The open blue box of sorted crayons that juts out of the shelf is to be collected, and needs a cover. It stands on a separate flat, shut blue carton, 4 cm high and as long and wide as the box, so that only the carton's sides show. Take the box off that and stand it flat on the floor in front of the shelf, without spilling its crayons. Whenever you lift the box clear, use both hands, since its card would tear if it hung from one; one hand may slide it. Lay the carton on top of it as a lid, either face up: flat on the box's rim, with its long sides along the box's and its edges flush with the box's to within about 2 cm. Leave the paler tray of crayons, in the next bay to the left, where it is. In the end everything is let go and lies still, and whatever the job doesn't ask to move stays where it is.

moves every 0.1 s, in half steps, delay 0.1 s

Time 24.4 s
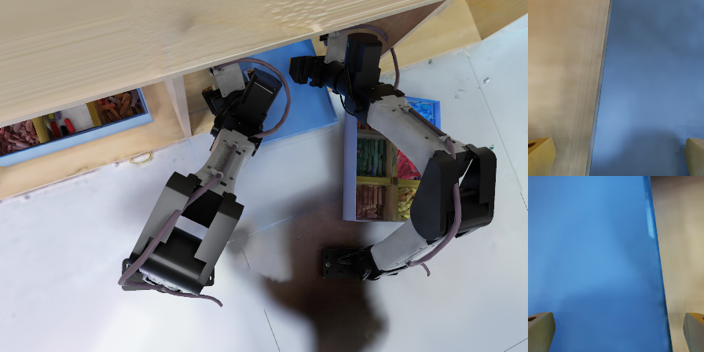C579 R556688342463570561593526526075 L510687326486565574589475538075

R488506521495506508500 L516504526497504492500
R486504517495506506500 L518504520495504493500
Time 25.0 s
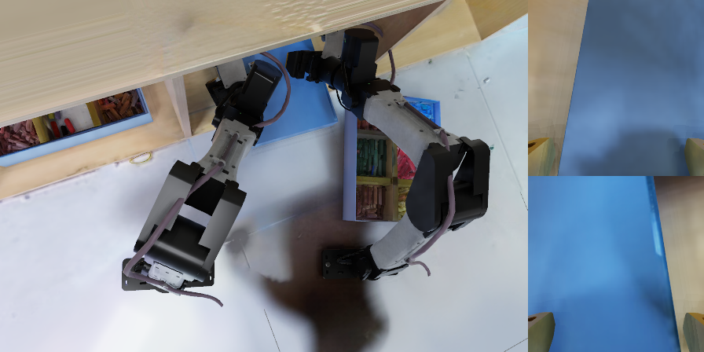C579 R554689344462569561592530525075 L513688331491566574589472537075

R483502512498506502500 L517504514495502493500
R483504512 L513504509495500493500
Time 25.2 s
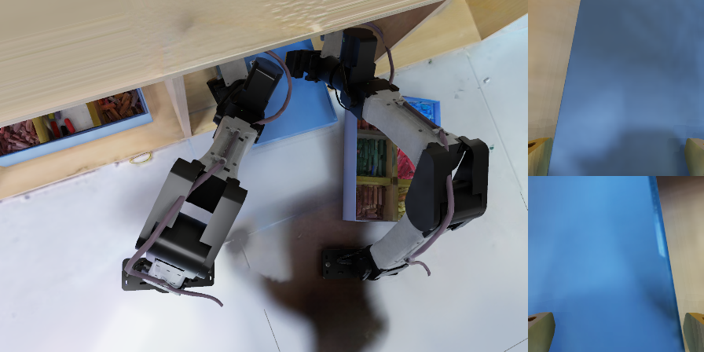C579 R554689345462569561592530524075 L513688331491567574589472537076

R483504510 L513504507497502494500
R483502508 L511504507497502494500
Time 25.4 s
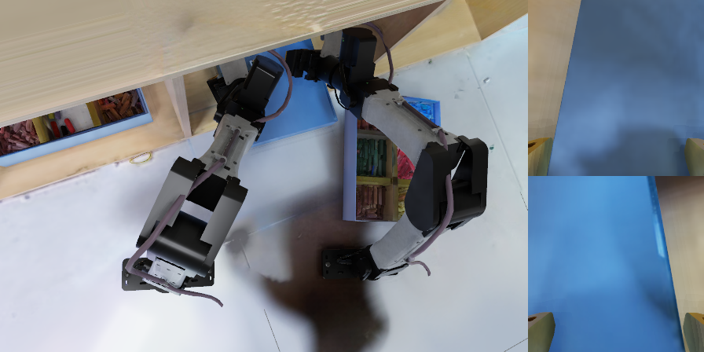C579 R554689345462569562593530523075 L513688332491567573589472537076

R483502506 L512504505497502494500
R483502508 L512504505499500494500
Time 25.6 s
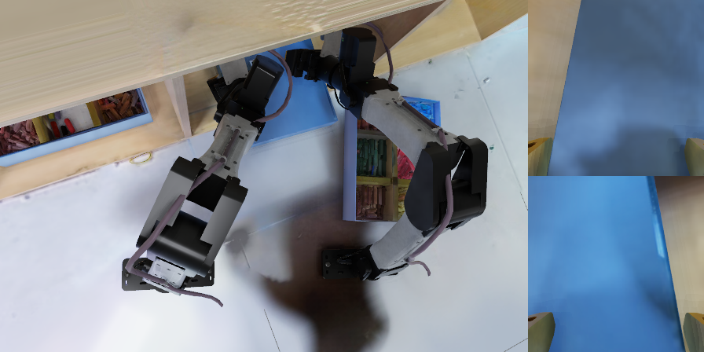C579 R554689345462569562593530523075 L513688332491567573588472537076

R483504506 L512504505499500494500
R483504506 L512504505499500494500
R483502506 L512504505497502494500
R483504506 L512504505497502494500
R483502506 L512504505499502494500
R483502506 L512504503
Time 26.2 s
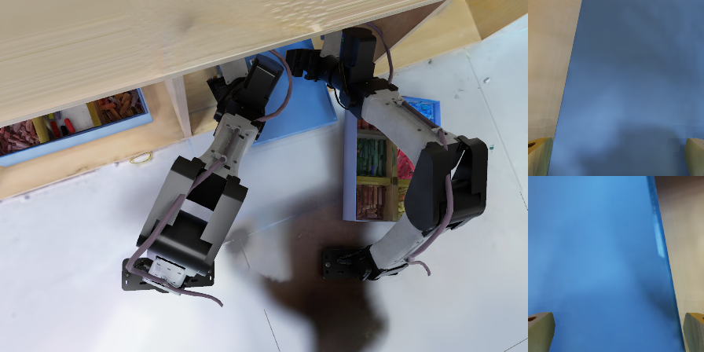C579 R554689345463569562593530523075 L513688332491567573588472537076

R483504506 L512504503
R483504506 L512504503
R478504500496498502500 L516502502497504494500
R473504491 L520500500497508494500
R457502486496496504500 L532496501497508492500
R440500480496494504500 L544492502495508491500
R436476476493492505500 L540468502495506489500
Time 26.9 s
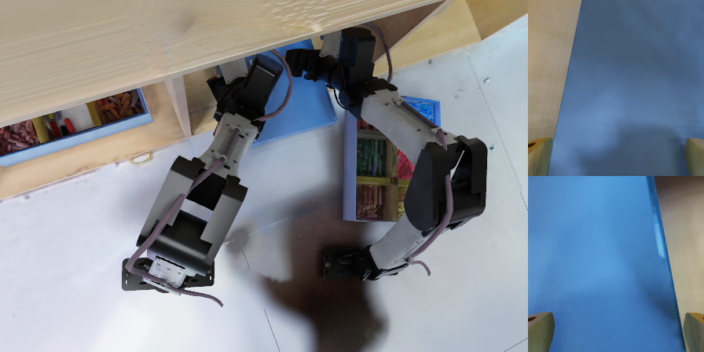C579 R554689345464569563593528522076 L513688332490569572588473538076

R433452471493490507500 L544446500497506490500
R433416471495488508500 L544412498501508488500
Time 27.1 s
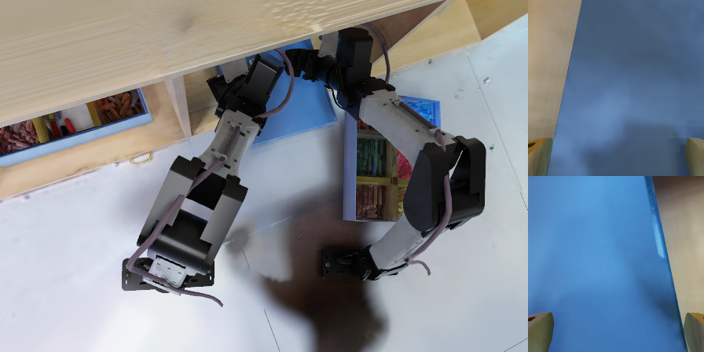C579 R553689345465570562594528521076 L513688332489571570588475540076

R434380473499488510500 L544378498507508487500
R441362466507488513500 L552362487514512483500
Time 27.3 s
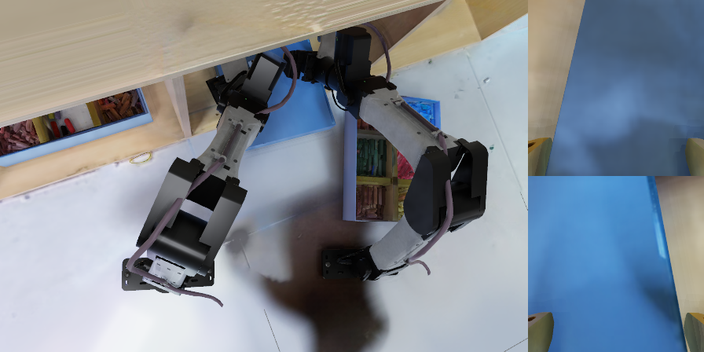C579 R553688342467574558594527519076 L512686330487574566588479542076

R448354459511490515500 L558358478518514482500
R458384436509492515500 L569384457516516481500
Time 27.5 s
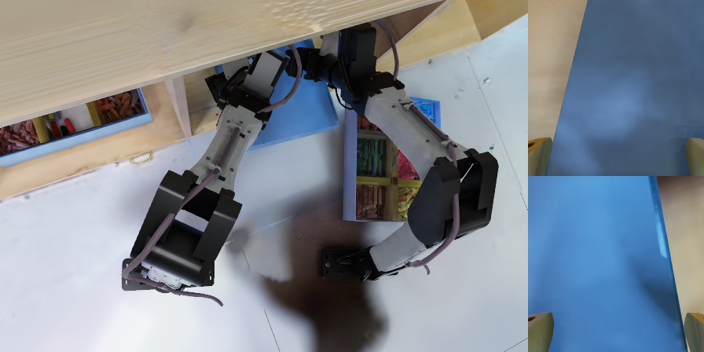C579 R552680340467574558594527519076 L512679328487574566588479542076

R464420416507494515500 L574416439512518481500
R465454406501494514500 L573444433508520483500
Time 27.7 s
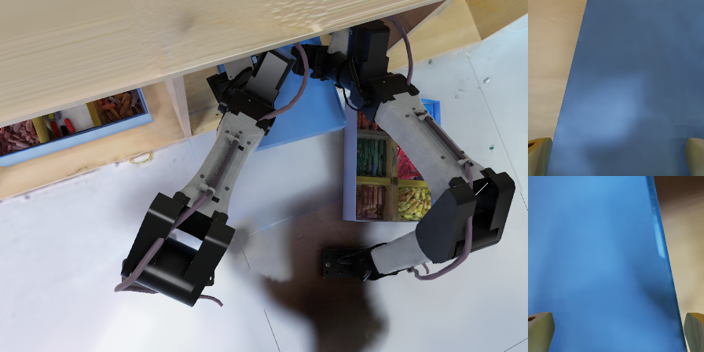C579 R554672337468572562595526518076 L513672326488572568589476540076

R464476398494494516500 L572466425504522482500
R462482396494494516500 L570472421504522482500
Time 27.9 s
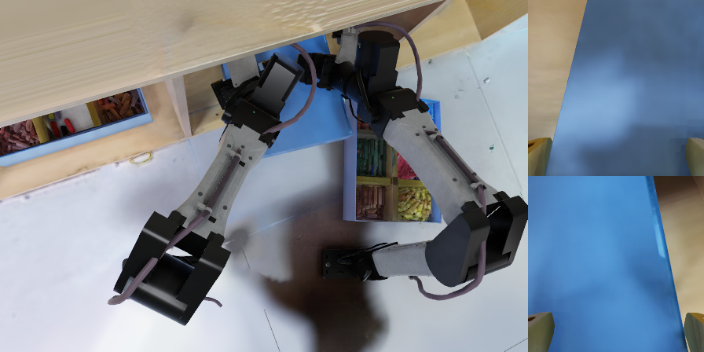C579 R557669331471571564595525516076 L516669321490571569590476537076

R462478400496492518500 L570470423504522482500
R464474400498494518500 L572468423504524480500
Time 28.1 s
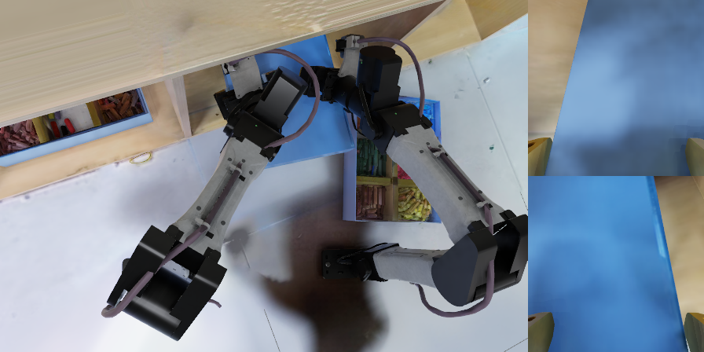C579 R559670324473572564596525513076 L517669315492572569591477535076

R466476400498494520500 L572470423504526480500
R463478402496494520500 L572474423502526478500
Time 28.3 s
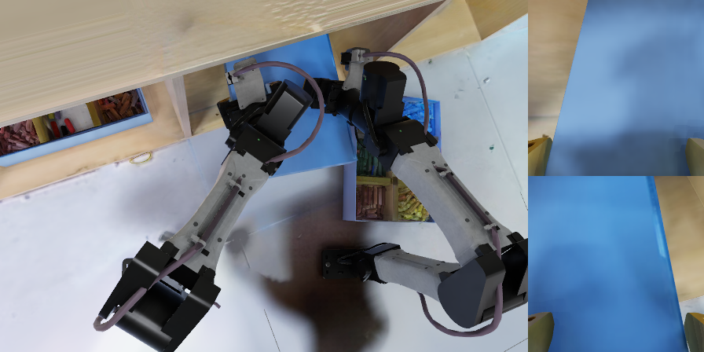C579 R561669316476571566597525509076 L520668309494571570592477531076

R466482400496494520500 L572476421500526478500
R468484398494496520500 L575478415498528478500
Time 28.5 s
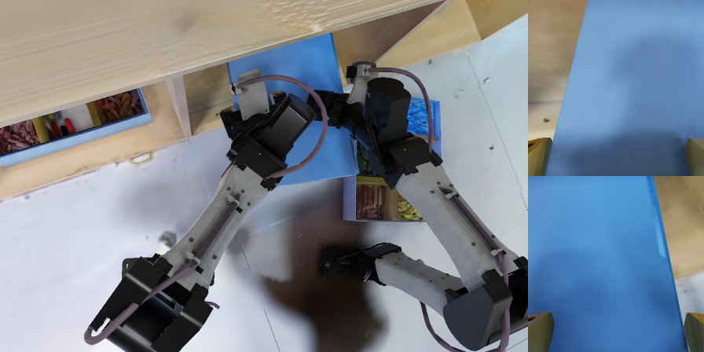C579 R563668312477571567597525507076 L521668305496571571593476529076

R468486400494496520500 L577480417498528480500
R471486405494496521500 L579480417498528478500
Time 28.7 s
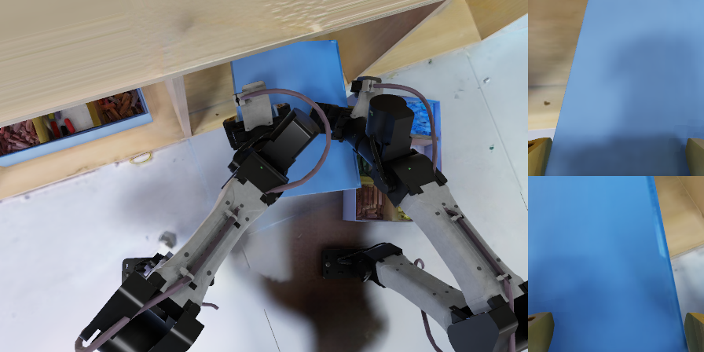C579 R565668304480571568597524503076 L523668299499571571594476526076

R473486405494496521500 L583480418498528478500
R470486413494492523500 L580482424496526478500
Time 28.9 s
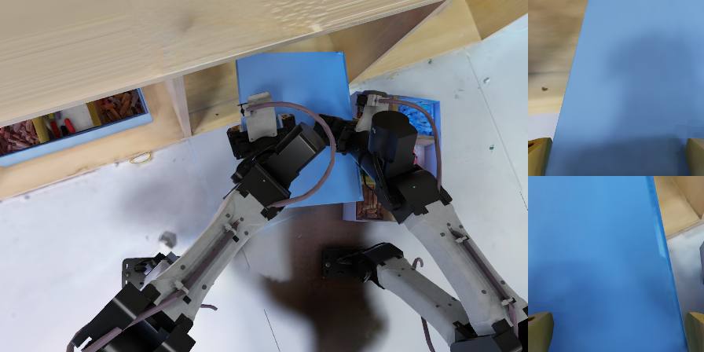C579 R568667298483571568597524499076 L526667294501571571595476522076

R489486433496492524500 L597480437496526478500
R503488446498492524500 L614482447496524478500
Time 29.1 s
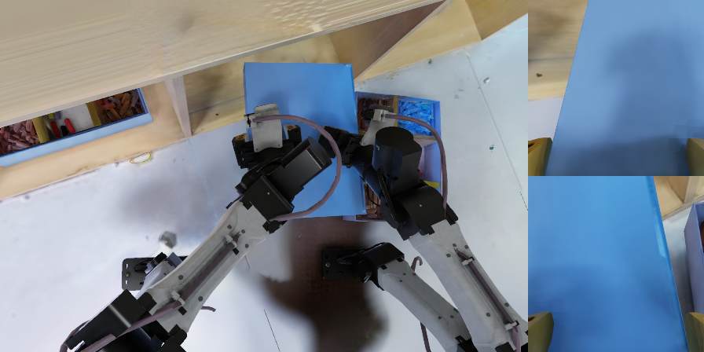C579 R571667292486571569597524496076 L528667290503570571595476519076

R500490458496488524500 L611484457494522477500
R507492469498484522500 L620482470494520479500
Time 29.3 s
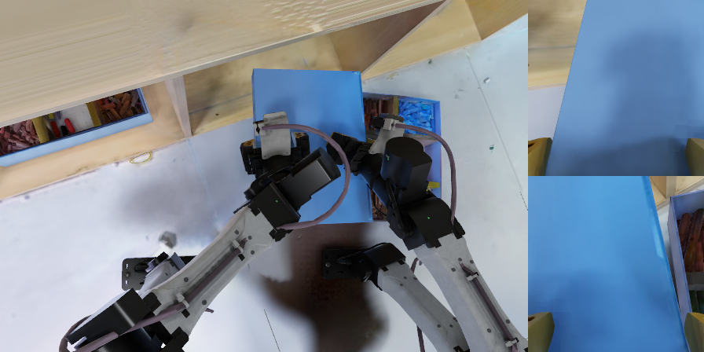C579 R576667289488571570597525491076 L533668287506570571596476516076

R514490479498480522500 L627478476494520479500
R516492481500478520500 L629478479496520480500
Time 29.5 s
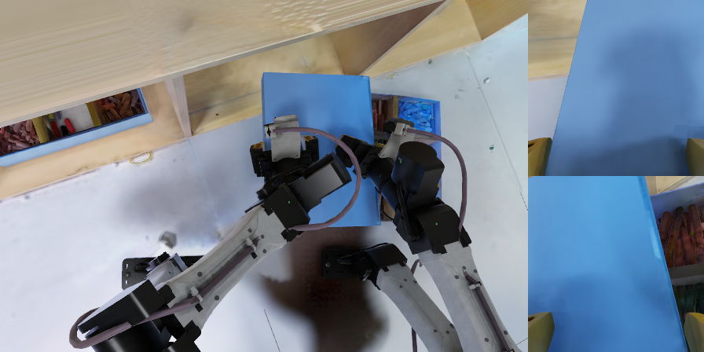C579 R581667287490570570596526488076 L539668286508571570596475515076

R514494485500474520500 L629478477496518480500
R515496487500472520500 L631476477496516481500
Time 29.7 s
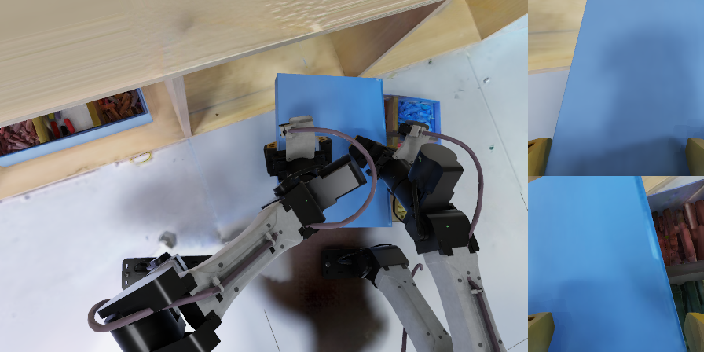C579 R588666287491570571595526485076 L546668286509571570596475513076

R515496489502470520500 L631476477496516481500
R515494491504470522500 L631476477496514481500
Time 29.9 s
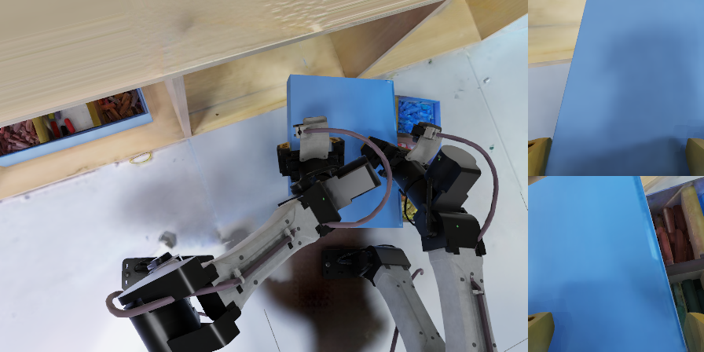C579 R595667287492570571595527484076 L553669286510571570596475512076

R515494495504468522500 L631474475496514480500
R512490499506470523500 L629474475496514480500
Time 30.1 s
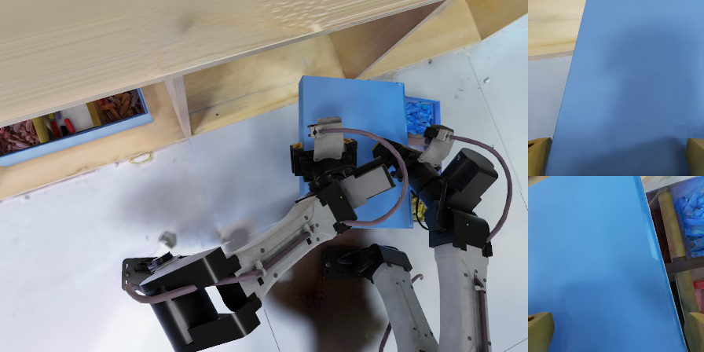C579 R602668286492570571594528483076 L560669286511571569596475510076

R514480503508470523500 L629468477498512478500
R517474508512470521500 L633462477498510476500
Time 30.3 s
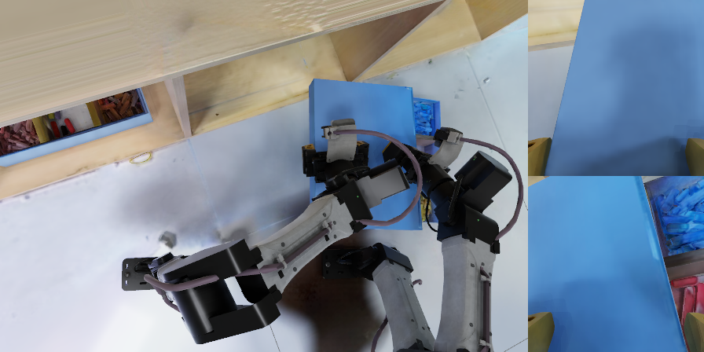C579 R609669285492571570594529482076 L566670286511572568597477509076

R515472512514472521500 L633462477498510476500
R517476512514472521500 L633466475498510476500
